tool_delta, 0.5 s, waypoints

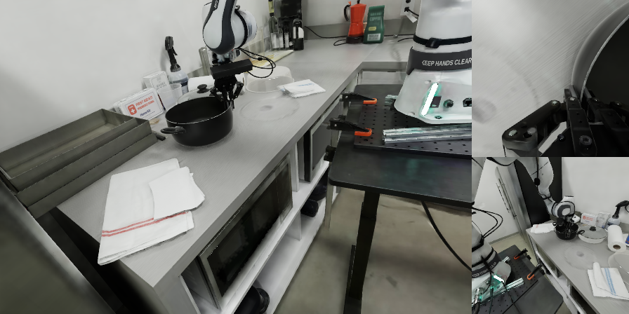R -85 361 906, -2 100 -1, -96 -2 -28, 9. Camera 439, -9 54 84, 99 17 0

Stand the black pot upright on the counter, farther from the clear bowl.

R529488442500500499491
